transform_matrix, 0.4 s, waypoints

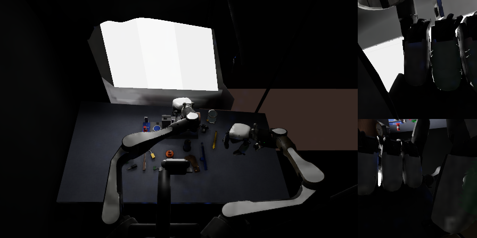R 350 -275 174, -51 50 -70, -70 -71 1, 30, tips 30 100 69, 32 45 75, 19 75 5, 35 73 -7, 50 72 -24. L 561 -51 156, 31 -42 -85, 89 45 10, 45, tips 38 -113 67, 38 -43 70, 19 -76 8, 34 -73 -5, 46 -74 -24. Camera -130 -3 1137, 57 -1 -82, 0 -100 2
right matrix: 0.496 -0.702 -0.511 0.350 -0.495 -0.712 0.498 -0.275 -0.713 0.006 -0.701 0.174; gripper: 0.030; thumb: 0.030 0.100 0.069; index: 0.032 0.045 0.075; middle: 0.019 0.075 0.005; ring: 0.035 0.073 -0.007; little: 0.050 0.072 -0.024
left matrix: -0.339 0.889 0.308 0.561 0.789 0.447 -0.421 -0.051 -0.512 0.101 -0.853 0.156; gripper: 0.045; thumb: 0.038 -0.113 0.067; index: 0.038 -0.043 0.070; middle: 0.019 -0.076 0.008; ring: 0.034 -0.073 -0.005; little: 0.046 -0.074 -0.024

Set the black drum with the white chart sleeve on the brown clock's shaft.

right matrix: 0.499 -0.704 -0.505 0.350 -0.496 -0.710 0.500 -0.275 -0.710 0.001 -0.704 0.173; gripper: 0.027; thumb: 0.030 0.101 0.070; index: 0.032 0.044 0.075
left matrix: -0.355 0.885 0.303 0.561 0.785 0.458 -0.417 -0.051 -0.507 0.090 -0.857 0.156; gripper: 0.030; thumb: 0.038 -0.111 0.067; index: 0.038 -0.042 0.070
